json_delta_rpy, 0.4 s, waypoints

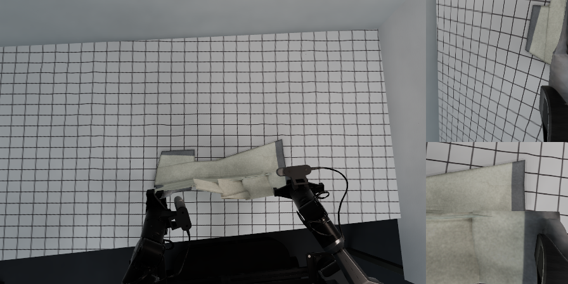R 293 -178 209, 44 2 -90, 6 -100 0, 12. L 256 216 298, 61 -4 -79, -78 -16 -60, 12. Camera 240 65 1461, 14 0 -99, -4 -100 0

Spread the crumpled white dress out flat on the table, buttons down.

{"right": {"position": {"x": -37.0, "y": -1.3, "z": -40.3}, "rotation": {"roll": -0.5, "pitch": 6.1, "yaw": -0.4}, "grip": 0.00}, "left": {"position": {"x": -40.4, "y": -1.9, "z": -43.7}, "rotation": {"roll": -1.2, "pitch": 9.3, "yaw": -0.4}, "grip": 0.00}}
